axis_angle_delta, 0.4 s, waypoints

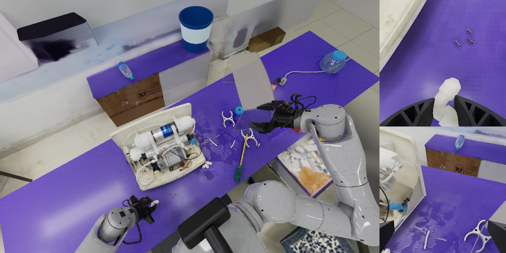R 257 -421 354, 76 30 -58, 35 -94 -3, 89. L 245 133 60, 9 -49 -87, -98 -21 1, 26. Camera 82 29 1018, 39 -25 -89, -55 -84 0

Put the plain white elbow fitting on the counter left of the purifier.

right gripper: 8.9
left position: 6.0 14.4 0.6; rotation: 0.01 -0.11 0.99 9.1; gripper: 1.5
